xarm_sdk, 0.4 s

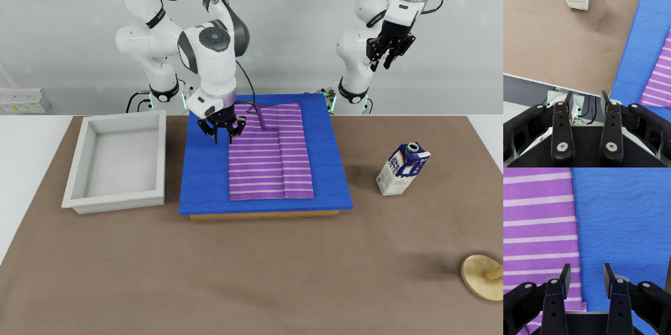R 427 -123 160, -1 -1 -100, -2 -100 1, 41. L 274 345 319, 0 0 -100, 25 -97 0, 42. Camera 1051 -45 882, -58 1 -81, 0 100 1
right.set_servo_cartesian([427.0, -123.0, 160.2, 179.7, 0.6, -1.2])
right.set_gripper_position(403)
left.set_servo_cartesian([274.1, 344.9, 319.1, 179.7, 0.1, 14.7])
left.set_gripper_position(406)

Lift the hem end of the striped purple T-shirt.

right.set_servo_cartesian([425.1, -125.5, 162.3, 179.6, 0.1, -1.2])
right.set_gripper_position(408)
left.set_servo_cartesian([273.9, 345.0, 318.9, 179.7, 0.2, 14.6])
left.set_gripper_position(404)
